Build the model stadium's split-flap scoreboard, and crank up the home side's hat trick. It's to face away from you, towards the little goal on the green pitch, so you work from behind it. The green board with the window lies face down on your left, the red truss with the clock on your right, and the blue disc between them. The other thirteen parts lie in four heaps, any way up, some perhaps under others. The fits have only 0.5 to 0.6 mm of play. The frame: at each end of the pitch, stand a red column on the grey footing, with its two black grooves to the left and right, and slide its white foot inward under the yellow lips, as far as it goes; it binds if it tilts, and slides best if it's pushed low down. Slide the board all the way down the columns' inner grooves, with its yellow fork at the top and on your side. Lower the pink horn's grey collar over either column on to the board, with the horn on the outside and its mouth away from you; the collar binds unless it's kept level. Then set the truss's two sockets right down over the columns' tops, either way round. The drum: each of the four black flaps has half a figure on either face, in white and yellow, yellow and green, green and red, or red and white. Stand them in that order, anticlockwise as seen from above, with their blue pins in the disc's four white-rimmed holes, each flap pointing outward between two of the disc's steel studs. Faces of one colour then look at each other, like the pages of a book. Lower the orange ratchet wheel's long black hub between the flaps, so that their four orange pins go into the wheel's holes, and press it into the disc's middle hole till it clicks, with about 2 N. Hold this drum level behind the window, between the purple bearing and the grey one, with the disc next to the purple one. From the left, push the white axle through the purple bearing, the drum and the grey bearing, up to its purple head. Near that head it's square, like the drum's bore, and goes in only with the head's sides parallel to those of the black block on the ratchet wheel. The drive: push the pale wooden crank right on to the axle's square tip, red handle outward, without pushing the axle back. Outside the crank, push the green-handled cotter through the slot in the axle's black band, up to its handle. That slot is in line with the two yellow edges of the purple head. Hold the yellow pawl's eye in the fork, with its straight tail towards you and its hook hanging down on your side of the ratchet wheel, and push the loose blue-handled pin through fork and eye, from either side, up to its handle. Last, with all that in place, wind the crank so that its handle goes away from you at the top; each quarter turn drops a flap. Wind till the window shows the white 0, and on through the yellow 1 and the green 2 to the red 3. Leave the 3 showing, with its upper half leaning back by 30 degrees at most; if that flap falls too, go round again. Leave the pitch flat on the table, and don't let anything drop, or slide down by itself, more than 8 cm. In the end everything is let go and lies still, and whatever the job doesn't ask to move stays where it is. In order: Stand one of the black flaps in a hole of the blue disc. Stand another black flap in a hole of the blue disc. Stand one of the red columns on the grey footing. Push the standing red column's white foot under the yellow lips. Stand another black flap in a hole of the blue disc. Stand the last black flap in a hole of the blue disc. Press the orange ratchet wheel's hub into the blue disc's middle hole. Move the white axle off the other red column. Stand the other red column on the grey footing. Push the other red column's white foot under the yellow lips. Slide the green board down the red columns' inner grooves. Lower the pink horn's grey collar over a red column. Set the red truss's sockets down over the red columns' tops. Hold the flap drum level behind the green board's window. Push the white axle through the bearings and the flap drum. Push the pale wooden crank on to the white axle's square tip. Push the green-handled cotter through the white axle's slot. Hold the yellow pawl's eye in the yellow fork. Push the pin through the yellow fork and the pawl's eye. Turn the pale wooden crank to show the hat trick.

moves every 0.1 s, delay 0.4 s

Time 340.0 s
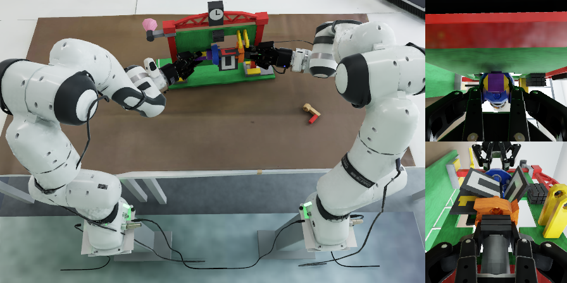C566 R528733449402502519499400502037e596643355 L485732445579500561501400498033e408637337

L498498498
R500500501499500500514 L498498498
R500500501499500500512 L499499498
R500500501499500500512 L499499498
R501501501499501500508 L499500499
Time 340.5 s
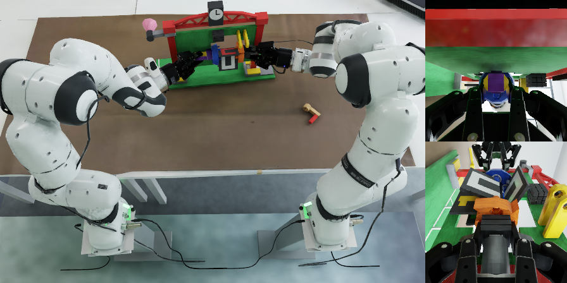C566 R527733449402502519499400501037e596643355 L485732445579500561501400499033e408637337

R507506502
R509506502 L499500499
R516506501 L499501500
R523506499
R534507495502502496500
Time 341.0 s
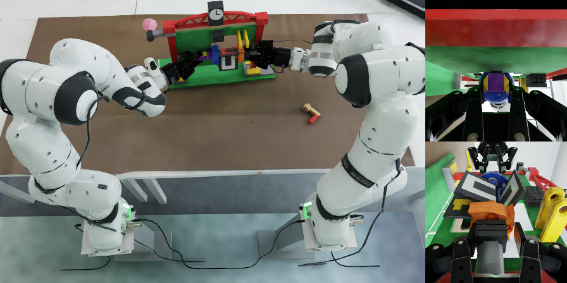C566 R526732448402500518500400502049e596643355 L485732445580500561500400500033e408637337

R542507491504502494500
R545509486510502488500
R544509481516503483500
R537512477523502476500
R531515475528501470500
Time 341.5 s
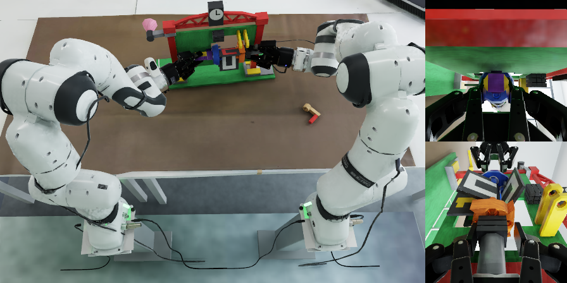C566 R530732448402501518499400502049e597643354 L485732445580500561500400500033e408637337

R527515474530499466500
R525515473531497465500
R524516473530494464500
R524517472530492464500
R525518472529489464500
